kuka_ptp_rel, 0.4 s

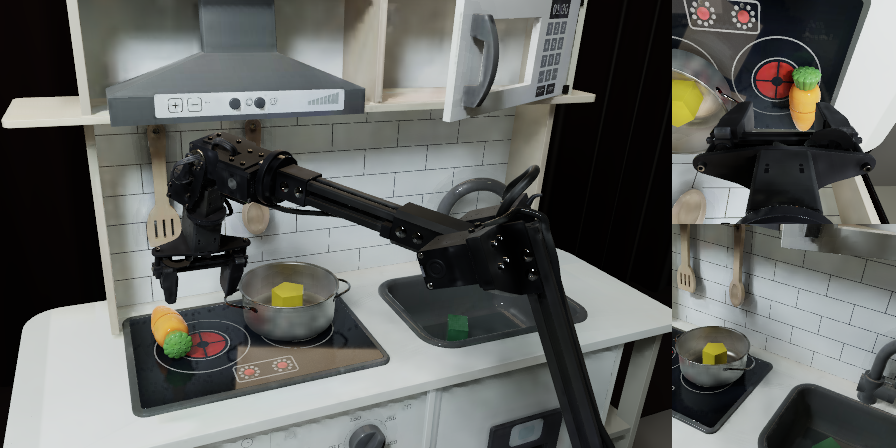R joints 33 24 -30 -5 81 31, 371 223 89, 27 7 -96, -5 100 6, 56. Camera -194 333 385, 84 -40 -37, -42 -91 3

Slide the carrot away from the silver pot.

PTP_REL {A1 0.65, A2 5.17, A3 -7.83, A4 -0.48, A5 2.02, A6 -0.17}
